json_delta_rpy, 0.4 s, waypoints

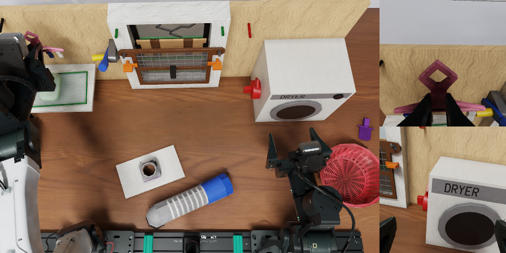R 242 -232 195, 99 10 -6, 11 -99 11, 91. L 388 330 335, 98 0 -21, 0 -100 4, 13. Camera 13 8 914, 33 0 -94, 0 -100 0

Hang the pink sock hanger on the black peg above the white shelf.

{"right": {"position": {"x": 0.0, "y": 0.0, "z": 0.1}}, "left": {"position": {"x": -4.7, "y": 94.7, "z": -49.8}, "rotation": {"roll": 2.5, "pitch": -1.5, "yaw": -0.2}, "grip": 0.00}}
